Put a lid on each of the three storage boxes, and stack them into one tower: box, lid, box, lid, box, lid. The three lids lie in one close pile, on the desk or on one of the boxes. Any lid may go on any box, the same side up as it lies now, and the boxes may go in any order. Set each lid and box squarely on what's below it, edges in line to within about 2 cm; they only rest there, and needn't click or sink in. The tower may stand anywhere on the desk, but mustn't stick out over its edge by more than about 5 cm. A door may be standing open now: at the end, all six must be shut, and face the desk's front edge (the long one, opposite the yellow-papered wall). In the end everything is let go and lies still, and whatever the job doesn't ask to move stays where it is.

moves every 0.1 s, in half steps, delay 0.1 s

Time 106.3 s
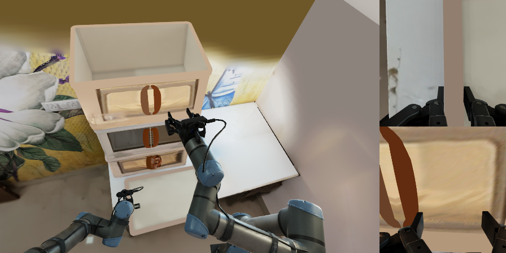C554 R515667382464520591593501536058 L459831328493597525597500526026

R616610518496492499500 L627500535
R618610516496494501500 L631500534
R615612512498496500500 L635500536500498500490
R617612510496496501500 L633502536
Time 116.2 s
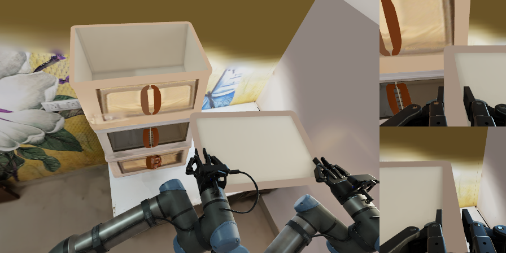C554 R647661338487527595599501513026 L529660340487528595599500513025

R472372474502502502490 L470364478502502502490
R469374483506502501490 L469368483507500503490
R466374489509500503490 L465366485510498502490
R459376510512498500490 L457372497512496502490
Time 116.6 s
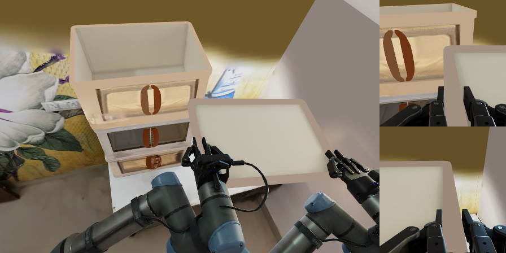C554 R641638335488524596599501513026 L523635336487525596599501513025

R453378526512496500490 L453376507512496500490
R444396557512494500490 L444398531510494500490
R443410578510492498490 L440416546510492500490
R439438603506490499490 L437446564506490499490
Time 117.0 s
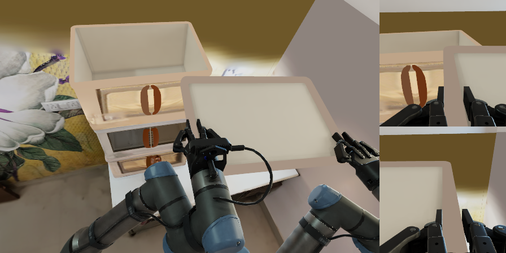C554 R632619343484517597599500516026 L514616340484518597599500516025

R438450611506490497490 L438462570506490499490
R435470617502490498490 L435480579502488498490
R433474616502492498490 L433488579502490498490
R427482615500492498490 L427494580499490496490
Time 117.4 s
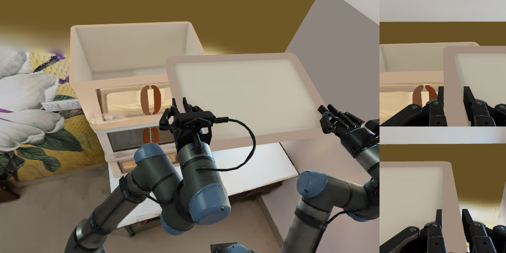C554 R620612364478516596597498522026 L503611354478516596597498522025

R422486611500492498490 L423496579500492498490
R413488607499492496490 L415496576498492498490
R409490601497494496490 L410496575498494498490
R399488591496496499490 L400494570496494499490
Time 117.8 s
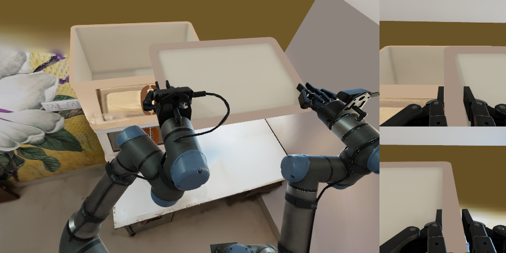C554 R603610385474518595596497527026 L486610370474518595596497527025

R394490583496496501490 L393490567
R383488569496498501490 L382486559496498499490
R378488562496498499490 L377486556496500499490
R374488548494500499490 L372484548494500499490
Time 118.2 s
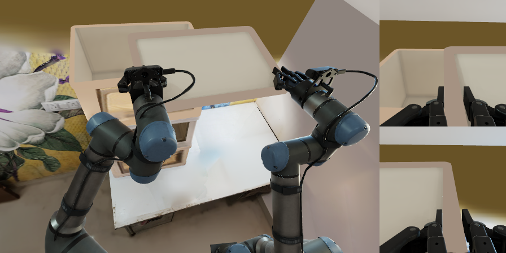C554 R582608398473520594596497528026 L466608381473521594596497528025

R373492544 L372484546
R370496535496502501490 L369488541496500501490
R369496533 L367492541496502501490
R369502533496502501490 L368498539
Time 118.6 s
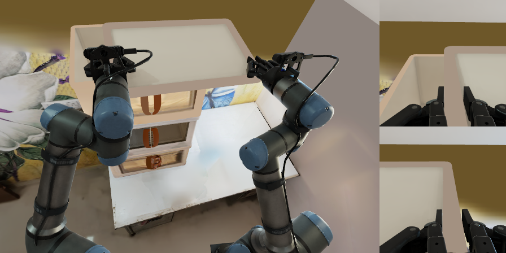C554 R559607405474523594596498527026 L442607389473524593596498528025

R372506534 L371504540
R384512532498504500490 L382512537500502500490
R393514529 L392516535
R417514525502502498490 L414520530
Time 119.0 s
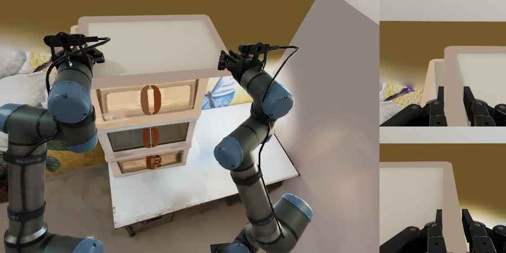C554 R541608410475523594597498526026 L424609395475524594596498527025

R429514525 L429520525502500500490
R462508516 L462512514
R483504507 L483504505
hold
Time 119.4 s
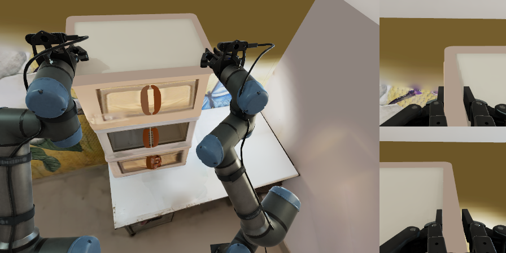C554 R532610413475523594597497526026 L415612399475524594596498527025

hold
hold
L500496498
hold
hold
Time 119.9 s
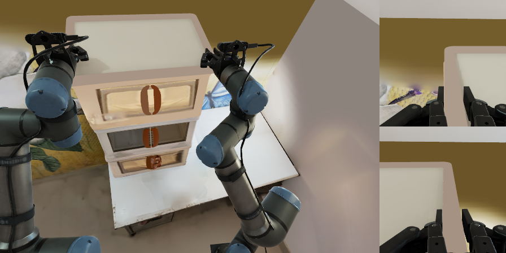C554 R532610413475523594597497526026 L415611399475524594596498526025

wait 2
R496508513 L496510511
R492520528 L492520524
R489526536 L489526532
R489526536498500500490 L490524530
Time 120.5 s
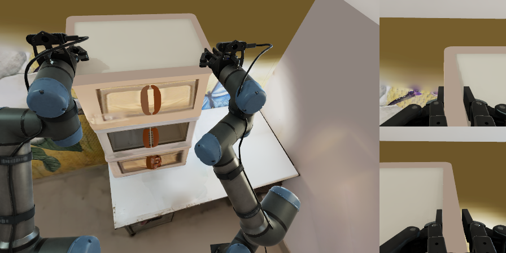C554 R531613416475523594596498526026 L414613401475523594596498526025

R492522530 L492522526498498498490
R494518523 L495518521
R496510513500500500533 L496510513498500498533
R497504507500500500533 L497506507498500500533
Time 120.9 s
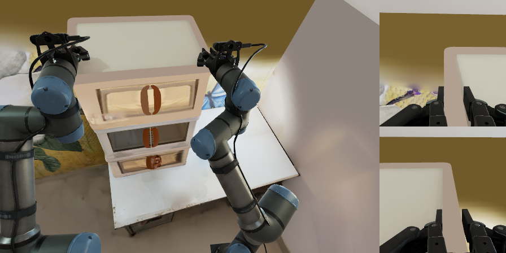C554 R530615420475523594597498526026 L413616405474524594596497527025

R499502504498498500533 L498502502500500500533
R500502502498500498524 L498502502500498500525
R500502502500500498511 L499504504500500500514
L500504502
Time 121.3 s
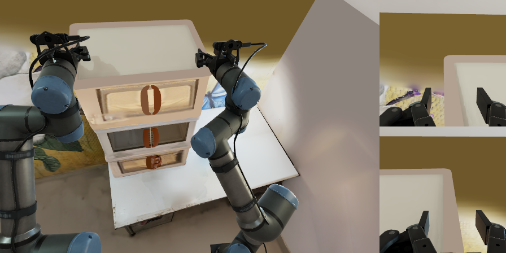C554 R530616420475524594596497526058 L413616405474524594596497527058

L500504502
hold
hold
hold
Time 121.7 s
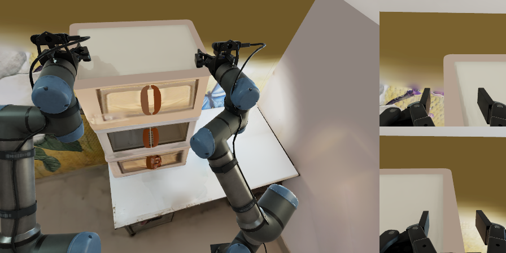C554 R530616420475524594596497527058 L413616405475524594596497527059

hold
R506490477 L506488477
R513478453 L513476451
R520462422 L520462420
R524456409 L524456407
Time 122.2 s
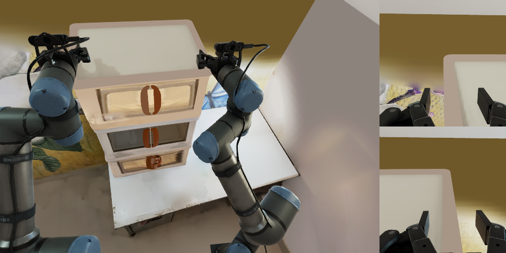C554 R532612413475524594596497526058 L414613398475524594596497527059

R534474406498500500500 L526470385498498500500
R541496411496500501500 L526490370
R550524419494500501500 L522518357494498501500
R554532421494498501500 L520532357494498499500
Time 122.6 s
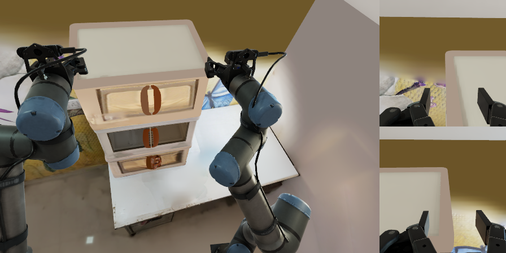C554 R540611396475526593596498526058 L420611373474526593596498528059

R557542426494498501500 L517540362492498499500
R557542426494498501500 L518542368494498499500
R551540435 L514540380
R547536440496500501500 L511540391496500501500
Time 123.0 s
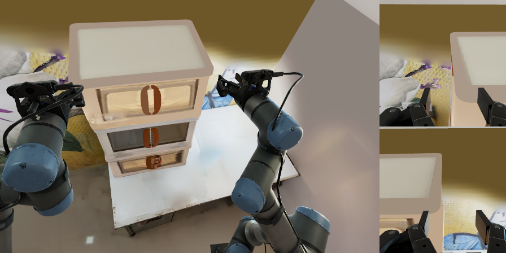C554 R550618383474529592596499527058 L422618350473529592596499529059

R537530452496498501500 L506532410
R534528458 L506528422496502501500
R519516477 L503518457
R506508489 L503510481
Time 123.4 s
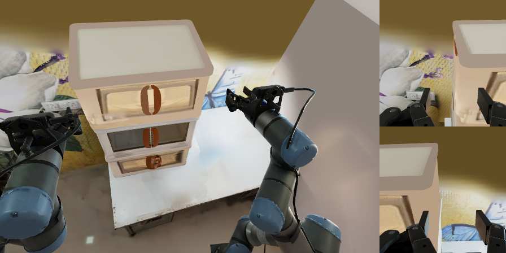C554 R555623377473530591596500528058 L423622337473531591596499528059

hold
hold
hold
hold
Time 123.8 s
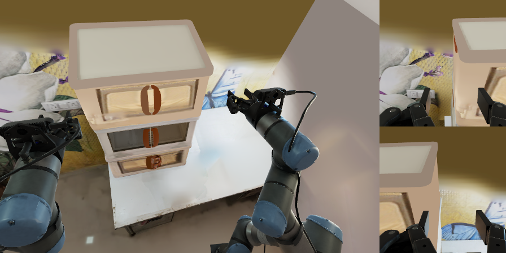C554 R555622376473530591596500528058 L424622337473531591596499528059

hold
hold
hold
hold
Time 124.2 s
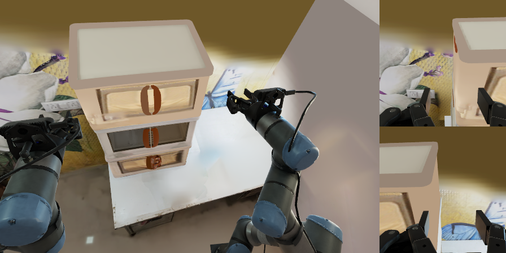C554 R555622376473530591596500528058 L424623338473531591596500528059

hold
hold
hold
hold
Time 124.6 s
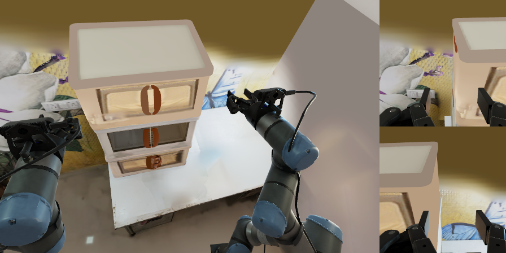C554 R555623376473530591596500528058 L424623338473531591596500528059

hold
hold
hold
hold
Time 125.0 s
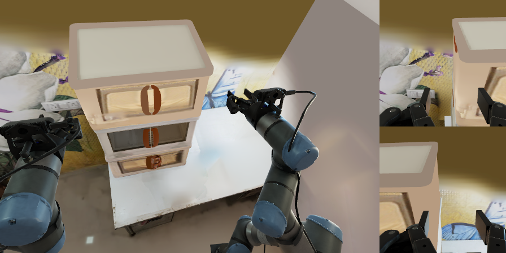C554 R555623376473530591596500528058 L424623338473531591596500528059

done
